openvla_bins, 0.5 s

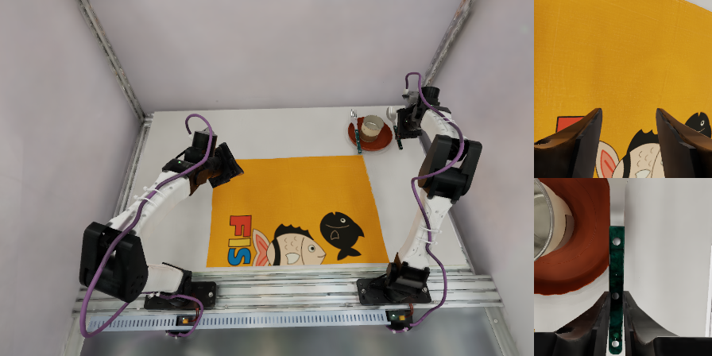R 489 -158 1090, 4 -7 100, 100 2 -4, 12. L -104 -13 907, 29 -14 95, 84 -44 -32, 49. Camera 916, -1 -55 -83

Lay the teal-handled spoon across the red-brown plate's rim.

125 134 142 128 128 129 0 128 128 128 128 128 128 139
